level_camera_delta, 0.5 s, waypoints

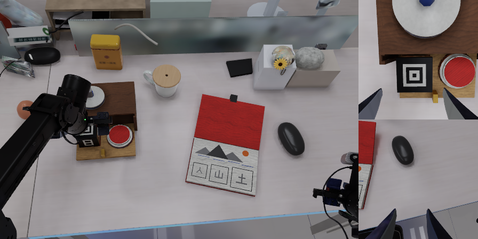R 431 695 233, 10 77 64, 99 0 -15, 39. L -212 760 397, -4 94 33, 99 0 11, 80. Camera 865, 6 86 50, 100 -7 0

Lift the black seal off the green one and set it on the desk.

R500500500500500500501 L501557516500500500500
